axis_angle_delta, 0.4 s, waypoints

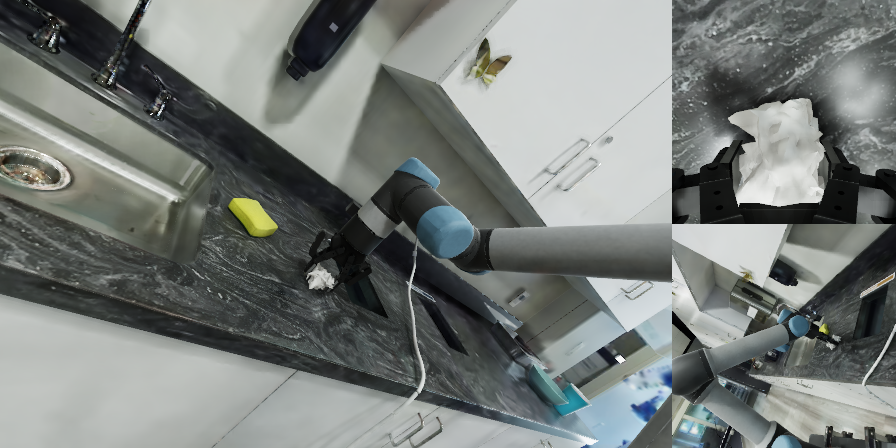R 514 32 161, -1 0 -100, -62 -79 1, 48. Camera 181 514 441, 61 -74 -28, -43 -61 66

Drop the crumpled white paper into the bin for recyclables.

position: 0.1 0.1 5.2; rotation: -0.16 -0.99 0.00 0.2; gripper: 0.8
